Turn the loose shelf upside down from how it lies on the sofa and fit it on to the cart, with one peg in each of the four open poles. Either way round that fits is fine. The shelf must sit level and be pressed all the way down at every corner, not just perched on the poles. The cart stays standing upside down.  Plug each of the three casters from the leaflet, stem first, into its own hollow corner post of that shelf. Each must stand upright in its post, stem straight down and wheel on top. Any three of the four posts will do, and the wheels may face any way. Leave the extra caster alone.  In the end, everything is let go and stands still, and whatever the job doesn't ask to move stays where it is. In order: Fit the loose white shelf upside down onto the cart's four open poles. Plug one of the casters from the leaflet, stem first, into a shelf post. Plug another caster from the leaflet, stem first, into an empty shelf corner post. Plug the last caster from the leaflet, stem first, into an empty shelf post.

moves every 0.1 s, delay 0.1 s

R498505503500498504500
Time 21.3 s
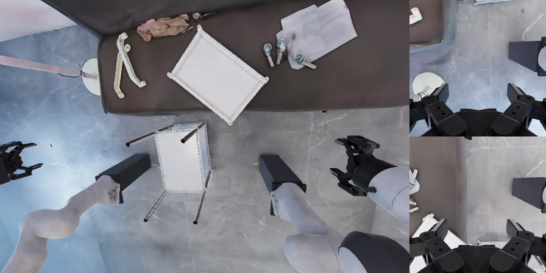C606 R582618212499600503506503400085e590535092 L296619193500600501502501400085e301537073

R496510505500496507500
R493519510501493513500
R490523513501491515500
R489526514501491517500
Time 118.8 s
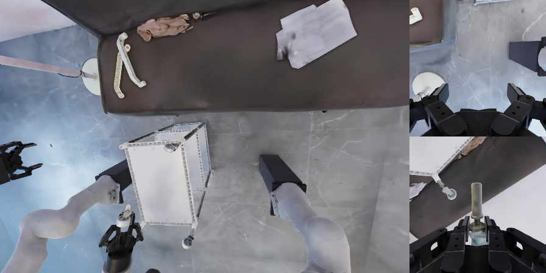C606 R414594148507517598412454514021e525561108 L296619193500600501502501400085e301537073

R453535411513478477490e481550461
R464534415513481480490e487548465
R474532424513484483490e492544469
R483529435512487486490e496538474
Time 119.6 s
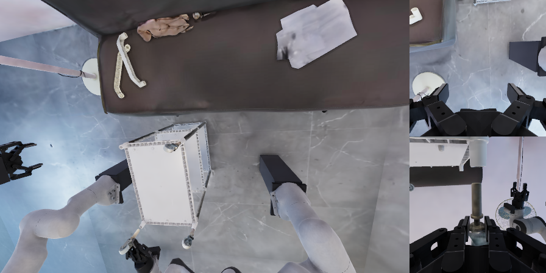C606 R396617093468492594405498468021e518589086 L296619193500600501502501400085e301537073

R498501501
hold
hold
hold
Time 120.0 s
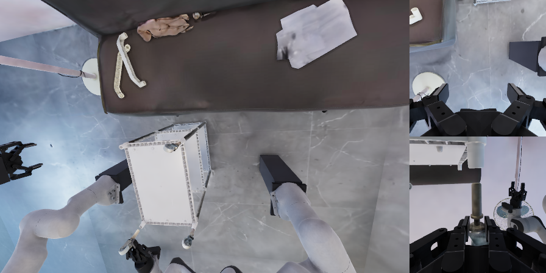C606 R396617094468492594405499468021e518590086 L296619193500600501502501400085e301537073

hold
hold
hold
hold
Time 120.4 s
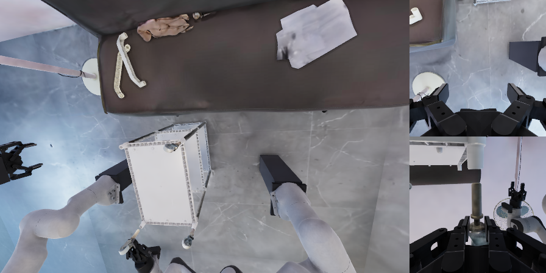C606 R396617094468492594405499468021e518591086 L296619193500600501502501400085e301537073

R500505501
R500509501499500500490
R500508501
R500506501
R500505501
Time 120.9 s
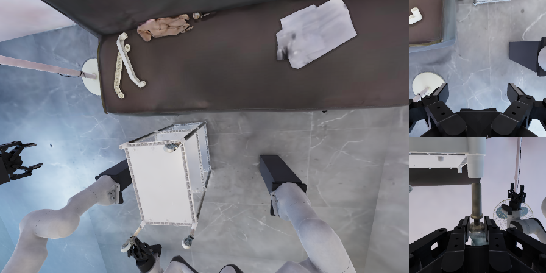C606 R396619094468492594405499467021e518592086 L296619193500600501502501400085e301537073

R500508501
R500508500
R500504500
R500504500
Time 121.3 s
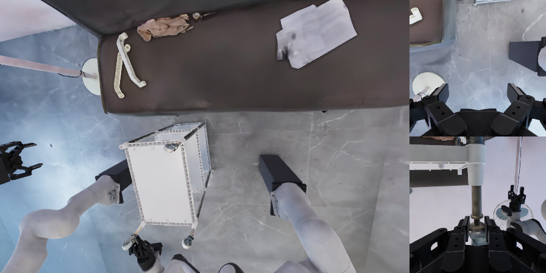C606 R396622094468492594405499467021e518593086 L296619193500600501502501400085e301537073

R501507501
R500506501
R500503501
hold
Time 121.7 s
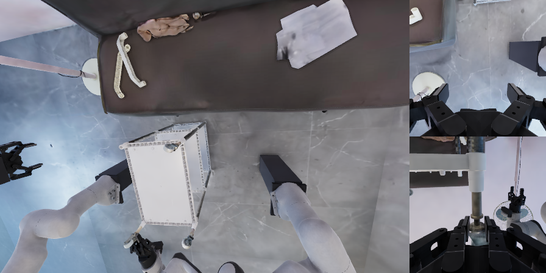C606 R396624094468492594405498467021e518594086 L296619193500600501502501400085e301537073

hold
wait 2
R500504500
R500507500
R500509500
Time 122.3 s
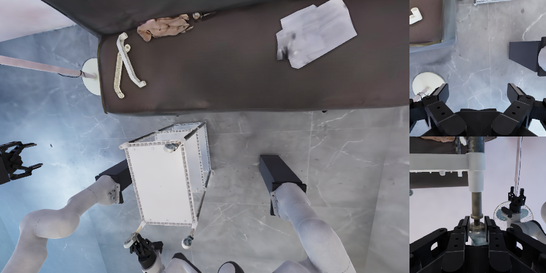C606 R396625094468492594405499468021e518594086 L296619193500600501502501400085e301537073

R500509500
R500507500
R500507500
R500504499499500500521
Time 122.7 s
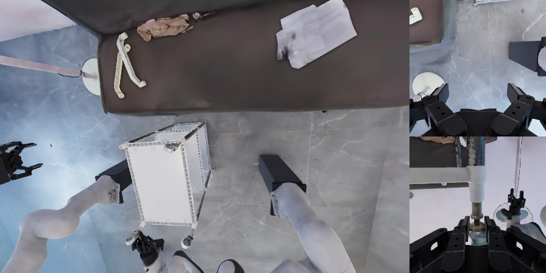C606 R396628094468492594405499467021e517596086 L296619193500600501502501400085e301537073

R500501499499500500521
R500501499499500500521
R500501500500500500512
hold
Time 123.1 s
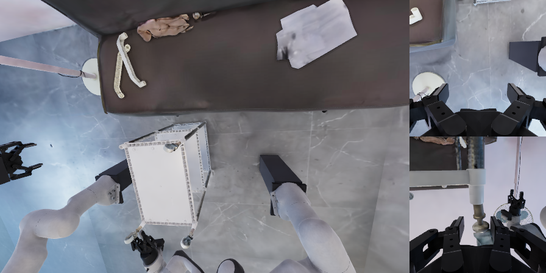C606 R396628094468493594405498467042e517596086 L296619193500600501502501400085e301537073

hold
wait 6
R501501496500500500506
R502503493500500500506
R506502484
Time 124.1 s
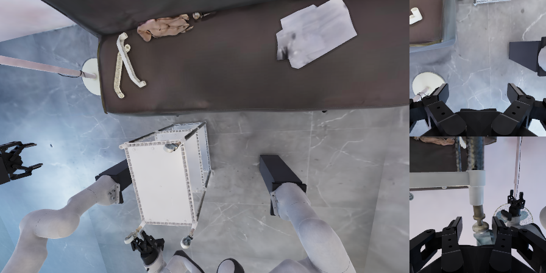C606 R396629093467493594406498467048e518598085 L296619193500600501502501400085e301537073

R508500479
R509496473
R509495473
R508485477500501500488
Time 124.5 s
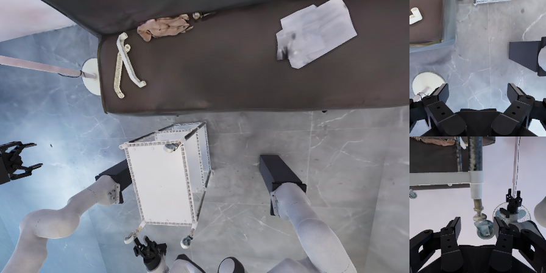C606 R400628082467493594406498467048e519602081 L296619193500600501502501400085e301537073

R508476480500501500488
R505463486500500499492
R503459489
R501475496e502491499
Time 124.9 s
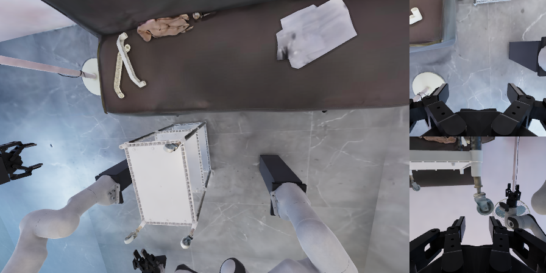C606 R402615076467493594406498467036e521603078 L296619193500600501502501400085e301537073

R501493499
R500506501
Re500504499
R500497500
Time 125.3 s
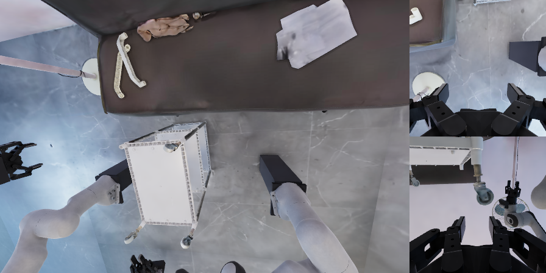C606 R402614076468493594405499467036e522600078 L296619193500600501502501400085e301537073

hold
hold
hold
hold
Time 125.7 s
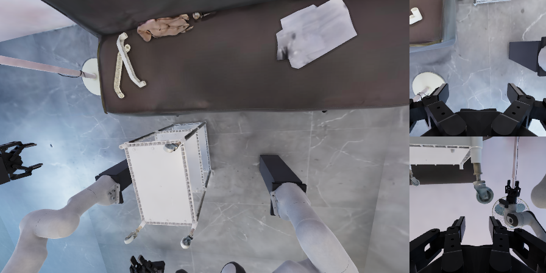C606 R402613075468493594405499467036e522600078 L296619193500600501502501400085e301537073

hold
hold
hold
hold
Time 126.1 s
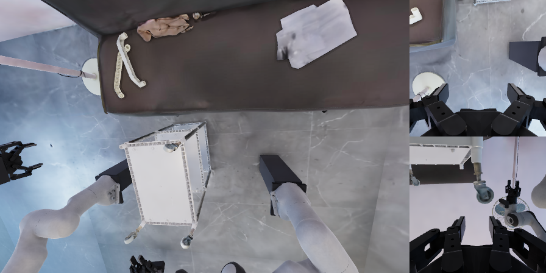C606 R402613075468493594405499467036e522600078 L296619193500600501502501400085e301537073

hold
hold
hold
hold
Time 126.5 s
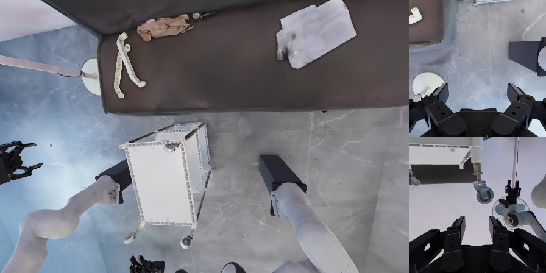C606 R402613075468493594405499467036e522600078 L296619193500600501502501400085e301537073

hold
hold
hold
hold
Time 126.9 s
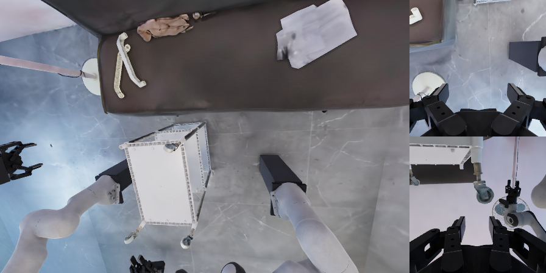C606 R402613075468493594405499467036e522600078 L296619193500600501502501400085e301537073

done
